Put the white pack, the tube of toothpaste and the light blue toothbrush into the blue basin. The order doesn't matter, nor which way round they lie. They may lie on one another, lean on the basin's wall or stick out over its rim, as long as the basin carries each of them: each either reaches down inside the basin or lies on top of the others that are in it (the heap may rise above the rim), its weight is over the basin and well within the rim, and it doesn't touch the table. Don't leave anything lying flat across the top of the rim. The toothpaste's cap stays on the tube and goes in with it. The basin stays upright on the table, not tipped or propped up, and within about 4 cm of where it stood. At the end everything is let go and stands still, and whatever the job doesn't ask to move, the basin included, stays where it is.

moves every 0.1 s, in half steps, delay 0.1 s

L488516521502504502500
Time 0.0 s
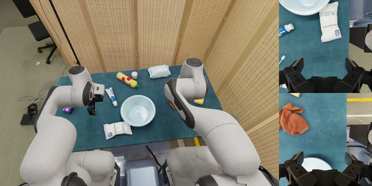C556 R554704372501600502503502400085e558622251 L428710364500600497503497400085e433622249

L474532544502508502500
L472536546502510502500
L462550557500514504500
L456556566500516504500
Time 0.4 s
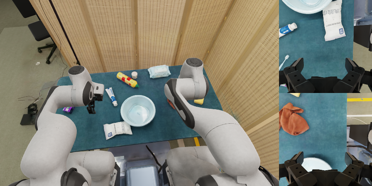C556 R554704372501600502503502400085e558622251 L426712369499600500501500400085e433621252

L451560576499518506500
L460550563498516504500
L460552564497516506500
L457552570499520506500
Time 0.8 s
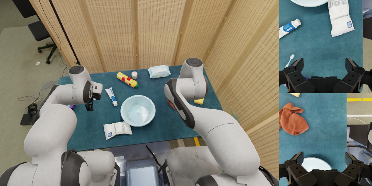C556 R554704372501600502503502400085e558622251 L421719377497600501494501400085e432617263

L452556578501522508500
L458548562499518506500
L458552564499520506489
L455556570501522508489
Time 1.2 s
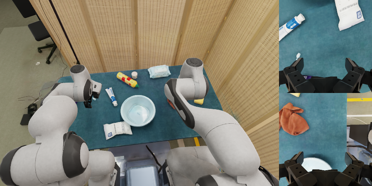C556 R554704372501600502503502400085e558622251 L416725386494600503485502401084e431615275

L450560578501524508491
L458552562499520508500
L456556566499520508486
L455556570501522510486
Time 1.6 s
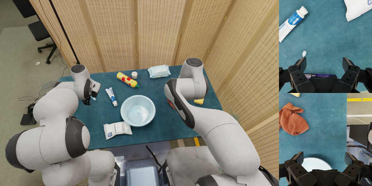C556 R554704372501600502503502400085e558622251 L410731394491599506476504403073e430614286

L450560578501526510486
L458554564499520508494
L456556566499520508486
L453560572499522510486
